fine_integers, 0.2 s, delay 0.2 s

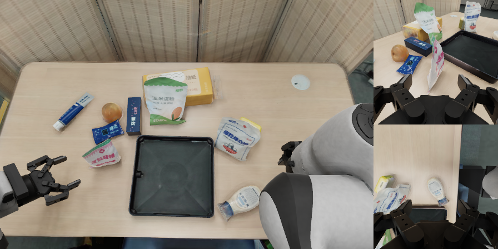R 329 -244 293, -2 -3 -100, -100 -4 2, 85. L 369 344 123, 56 -66 -50, -76 -65 0, 84. Camera 217 -17 877, 39 2 -92, 4 -100 0
32866,-24370,29333,22470,-21508,85,8495,36924,34434,12285,21839,-10067,12614,8394

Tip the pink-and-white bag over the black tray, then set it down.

32865,-24370,29332,22469,-21508,85,8495,40206,31617,10205,20331,-11789,11773,6200
